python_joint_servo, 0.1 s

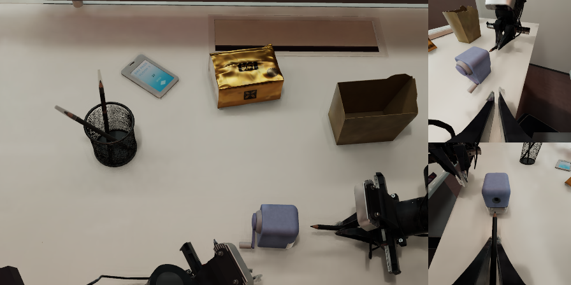R joints -11 121 77 -64 -54 -112, 343 -232 43, -3 82 -57, 100 3 -2, 6. L joints -55 104 33 49 4 5, 245 -66 52, 46 -79 -41, -86 -50 0, 9. Camera 27 4 866, 50 0 -87, 5 -100 3
right.servo_j([-0.195, 2.107, 1.351, -1.118, -0.937, -1.960])
right.gripper.move(0.006)
left.servo_j([-0.953, 1.824, 0.571, 0.854, 0.065, 0.083])
left.gripper.move(0.009)

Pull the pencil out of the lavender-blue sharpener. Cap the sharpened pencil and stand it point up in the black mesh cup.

right.servo_j([-0.173, 2.053, 1.412, -1.232, -0.967, -1.948])
right.gripper.move(0.000)
left.servo_j([-0.965, 1.797, 0.553, 0.881, 0.014, -0.054])
left.gripper.move(0.000)
